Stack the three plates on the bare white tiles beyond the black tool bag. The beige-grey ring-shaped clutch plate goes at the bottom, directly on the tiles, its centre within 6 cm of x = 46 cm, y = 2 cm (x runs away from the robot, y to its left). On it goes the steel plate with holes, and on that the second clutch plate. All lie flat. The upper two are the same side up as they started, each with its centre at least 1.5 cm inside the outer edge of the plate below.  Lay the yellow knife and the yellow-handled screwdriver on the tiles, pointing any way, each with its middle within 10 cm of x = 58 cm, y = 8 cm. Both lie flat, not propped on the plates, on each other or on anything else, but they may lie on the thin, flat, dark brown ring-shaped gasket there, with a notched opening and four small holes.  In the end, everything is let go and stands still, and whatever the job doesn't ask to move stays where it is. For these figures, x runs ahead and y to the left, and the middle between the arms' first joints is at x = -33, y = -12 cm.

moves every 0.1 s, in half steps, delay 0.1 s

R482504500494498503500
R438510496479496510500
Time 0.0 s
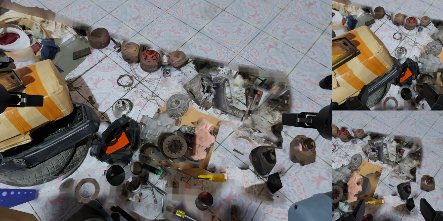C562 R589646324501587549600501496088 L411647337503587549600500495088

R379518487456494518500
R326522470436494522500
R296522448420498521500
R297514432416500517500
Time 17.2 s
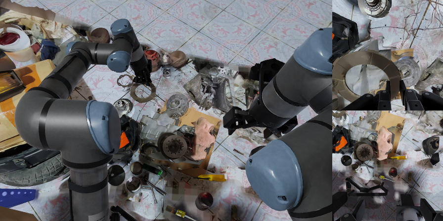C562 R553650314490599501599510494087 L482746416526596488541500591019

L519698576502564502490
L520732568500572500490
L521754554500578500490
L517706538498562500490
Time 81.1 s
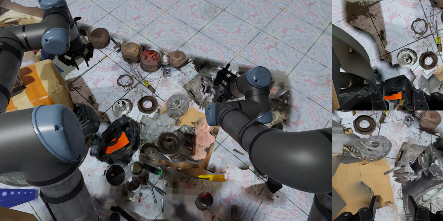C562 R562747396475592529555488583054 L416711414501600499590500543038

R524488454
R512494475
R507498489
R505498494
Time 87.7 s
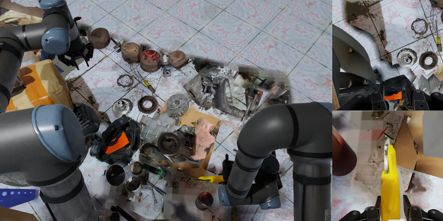C562 R567807320458591502505500600038 L416711414501600499590500543038

R500476482
R499484488
R499492492
R498496496
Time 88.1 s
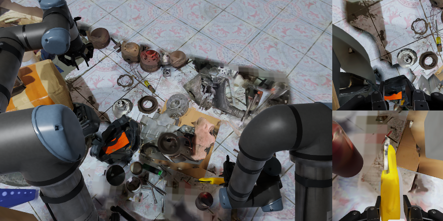C562 R567804318458591502505500600038 L416711414501600499590500543038

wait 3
R500496500
R502484502500496500490
R502466502500492500490
R504446502500488500490
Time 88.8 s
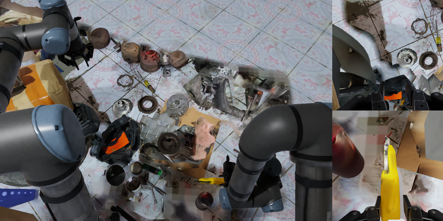C562 R566802318458591502504500600038 L416711414501600499590500543038

R506422501500484498490
R509400495500480498490
R509380487500478498490
R510364475500474498490
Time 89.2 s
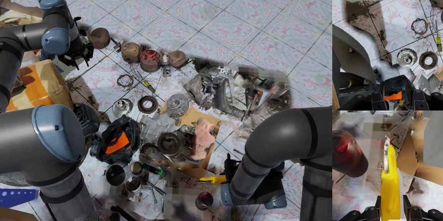C562 R567794318459591499498500600038 L416711414501600499590500543038

R512352461500472498490
R513346443500470498490
R515344425500468500490
R516348409500466500490
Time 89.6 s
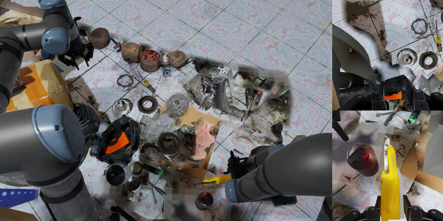C562 R568777314460591495487500599038 L416711414501600499590500543038

R517356395500466500490
R519366383500466500490
R517380377498468500490
R517394373498470502490
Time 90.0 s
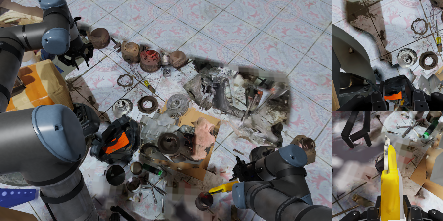C562 R570759303461591489473500596038 L416711414501600499590500543038

R515410377498472502490
R514426385498474502490
R513442397500478502490
R510458415500482502490
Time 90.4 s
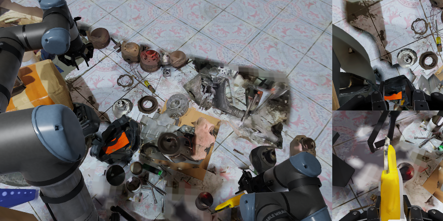C562 R572747288462591484461500592038 L416711414501600499590500543038

R508472436500488502490
R506482458500492500490
R504490476
R503496486
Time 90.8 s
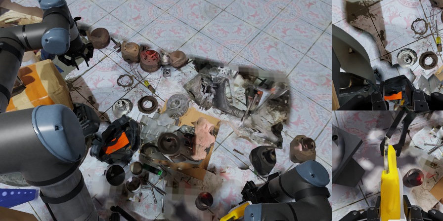C562 R573743280462591482456500590038 L416711414501600499590500543038

R501498494
hold
hold
hold
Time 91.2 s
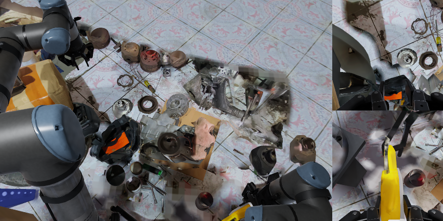C562 R573743279463591482455500589038 L416711414501600499590500543038

hold
R499498508
R497488532500504500490
R492472568500510498490
R484454615501516494490
R473436662501524492490
R459422709501530490490
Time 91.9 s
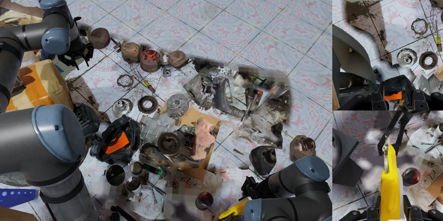C562 R572740285463591483458500591038 L416711414501600499590500543038

R443412750503538490490
R451430704503530492490
R435428729503534492490
R417426752503538492490
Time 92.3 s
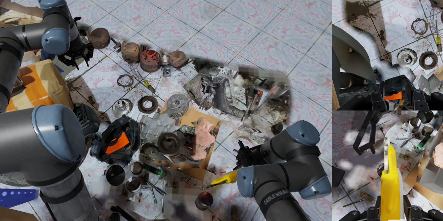C562 R567731311465593488471501596038 L416711414501600499590500543038

R431442705503532494490
R409438735502536496490
R389438757504542496490
R405450710504534498490
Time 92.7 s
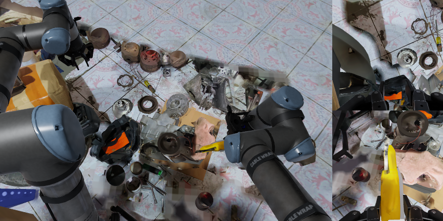C562 R558723338466594493485501599038 L416711414501600499590500543038

R383450734504540500490
R361454749504542502490
R386464699504534502490
R364468715504538504490
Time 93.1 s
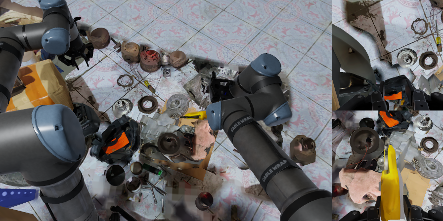C562 R544716366466594500501500600038 L416711414501600499590500543038

R348474717504542504490
R376480672504534504490
R359484678503536506490
R352490673501536508490
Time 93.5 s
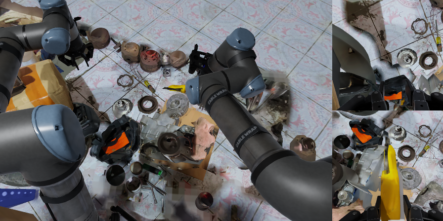C562 R528713390465594507517499599038 L416711414501600499590500543038

R340494672501538510490
R339498662501536510490
R351500641501534510490
R375504613501528510490
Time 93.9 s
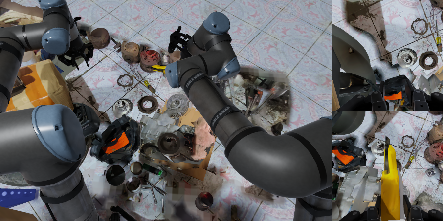C562 R510712410464592513531499595038 L416711414501600499590500543038

R406504582501520508490
R439504553501512506490
R465502531500508504490
R482502516
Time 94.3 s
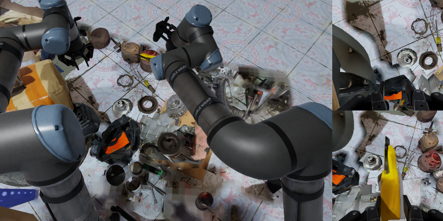C562 R498712421462591517540500592038 L416711414501600499590500543038

R491502509
R495502506
hold
hold
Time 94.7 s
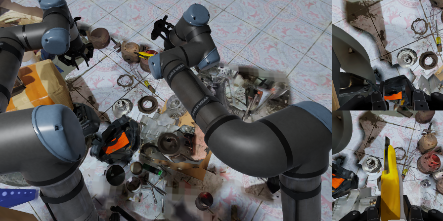C562 R496712422462591517542500591038 L416711414501600499590500543038

hold
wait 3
R498506504500502498490
R484528521500508498490
R466560543498518496490
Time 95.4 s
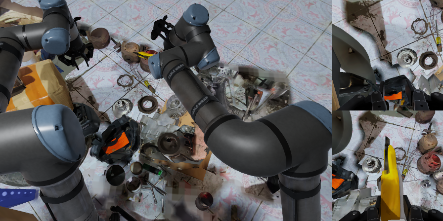C562 R496713423462591517542501591038 L416711414501600499590500543038

R442602569497530494490
R420646591495544491490
R398688605495556491490
R384726612495566491490
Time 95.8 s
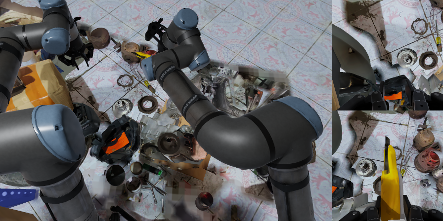C562 R490723430466592520552501586038 L416711414501600499590500543038

R406684586497552494490
R400706579498558496490
R397726569502562496490
R419682551502550498490
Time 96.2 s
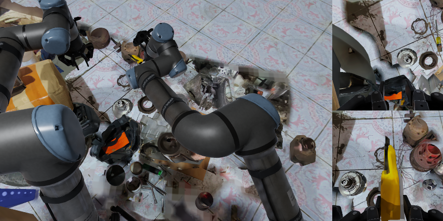C562 R477748442474593525571501571038 L416711414501600499590500543038

R414706544504556498490
R415720534506558501490
R413738526508562503490
R432690516506550503490
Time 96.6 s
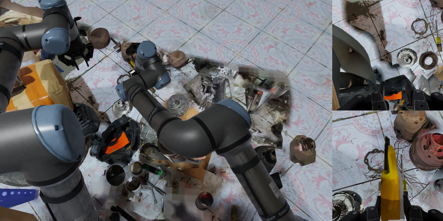C562 R466773448482593532585499552038 L416711414501600499590500543038

R439684507508548503490
R450668498508544505490
R459652492508540505490
R469622491508532503490
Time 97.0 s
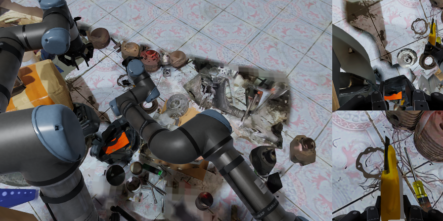C562 R458796449488592537594499533038 L416711414501600499590500543038

R479582492506522503490
R488548495504514500490
R494524497502508500490
R496510500
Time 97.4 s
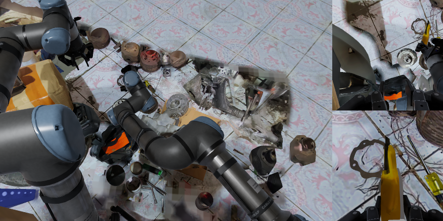C562 R455808448491591541597500523038 L416711414501600499590500543038

R498504500
hold
hold
hold
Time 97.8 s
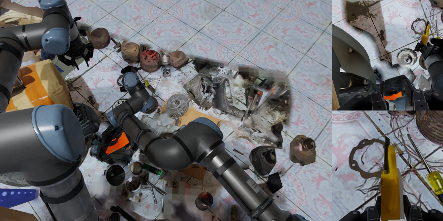C562 R455809448491591541598500521038 L416711414501600499590500543038

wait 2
R500508500
R500516500
R500524500
R500522500
R500516500500498500516
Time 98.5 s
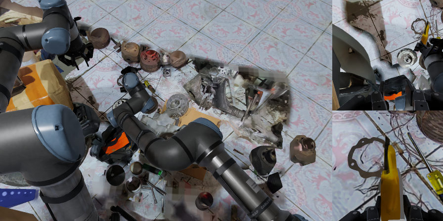C562 R455810448492591541598500521038 L416711414501600499590500543038

R500510500500498500516
R500504500500498500516
R500502502500500500516
R500502500500500502516
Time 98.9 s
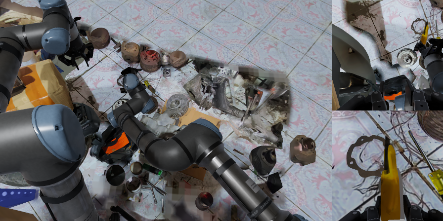C562 R455812448492591541598499522045 L416711414501600499590500543038

hold
hold
hold
hold
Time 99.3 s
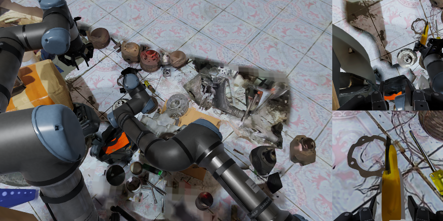C562 R455812448491591541598500522054 L416711414501600499590500543038

hold
hold
hold
R500496502
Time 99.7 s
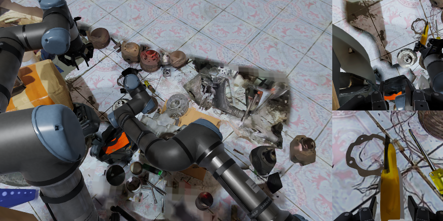C562 R455813448491591541598500521054 L416711414501600499590500543038

R500484502500500500534
R500472502500500500534
R500462502500500498534
R500456500500500498534
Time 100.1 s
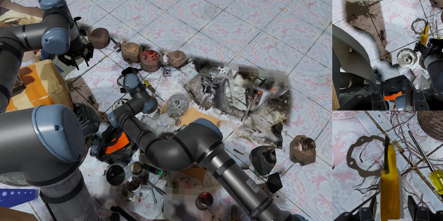C562 R455811448491591541598500521058 L416711414501600499590500543038

R500452500500500498524
R500458500500500500509
R498470500
R498482500
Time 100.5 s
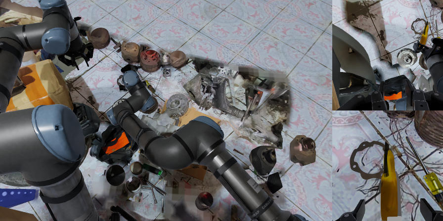C562 R455806448491591541598500521087 L416711414501600499590500543038

R498490500
R498496500
hold
hold
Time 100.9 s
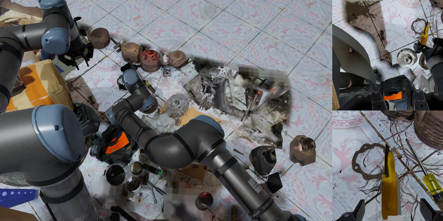C562 R455804448491591541598500521087 L416711414501600499590500543038

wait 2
R500482498
R507438493
R516378483
R529324466
R543288452
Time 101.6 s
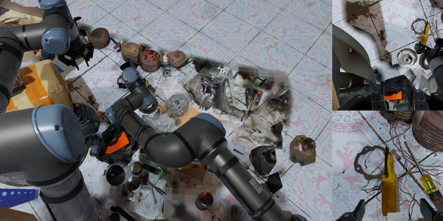C562 R456798447491591541598500521087 L416711414501600499590500543038

R552288440
R549322444
R538378457
R525428472
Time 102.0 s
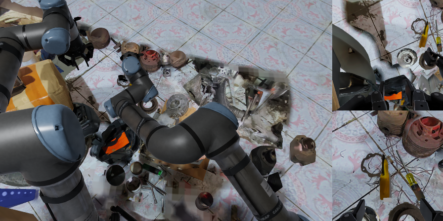C562 R461773441491591541598500521087 L416711414501600499590500543038

R516462483
R509482493
R504494496
hold
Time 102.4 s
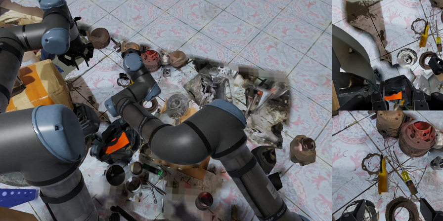C562 R463766439491591541598500521087 L416711414501600499590500543038

R498506502
R498508504
R498508504
R498508504
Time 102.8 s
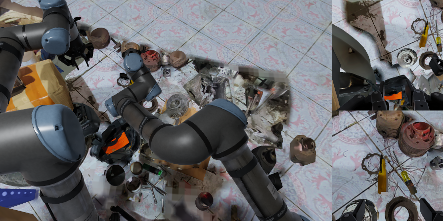C562 R463766438491591541598500521087 L416711414501600499590500543038

R498508502
R500506500
hold
hold
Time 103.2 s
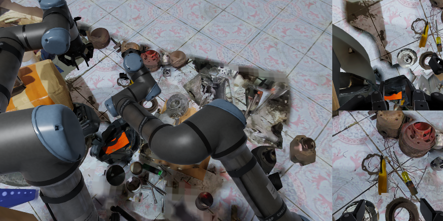C562 R463767439491591541598500521087 L416711414501600499590500543038

hold
hold
hold
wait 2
R500496500
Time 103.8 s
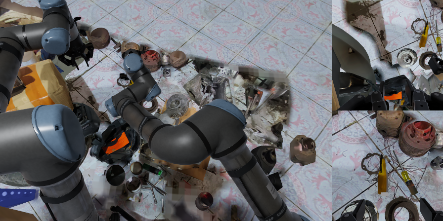C562 R463767439491591541598500521087 L416711414501600499590500543038

R498494502
R498494502
R498496502
hold
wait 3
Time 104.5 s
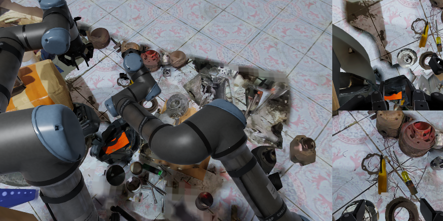C562 R463766439491591541598500521087 L416711414501600499590500543038

done
